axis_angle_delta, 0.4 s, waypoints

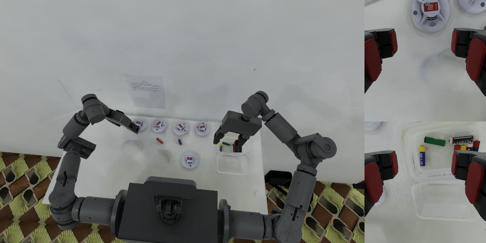R 482 -264 85, 1 14 -99, -10 -99 -14, 106. L 526 333 98, 28 -12 -95, -38 -93 1, 106. Camera -135 -40 1271, 53 4 -85, 9 -100 1

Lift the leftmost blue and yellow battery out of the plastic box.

right position: 0.0 -0.7 -0.1; rotation: -1.00 0.02 0.01 2.5; gripper: 10.6
left position: 0.0 0.0 0.0; rotation: -0.74 -0.41 0.53 0.1
